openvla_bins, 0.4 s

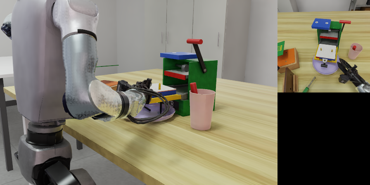R 25 -14 834, 26 -24 94, -21 93 29, 28. L -223 -103 1138, 56 -13 82, -7 -99 -10, 3. Camera 291, 0 -97 -22

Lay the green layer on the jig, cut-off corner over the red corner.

130 124 124 141 113 165 86 142 101 121 94 134 104 0
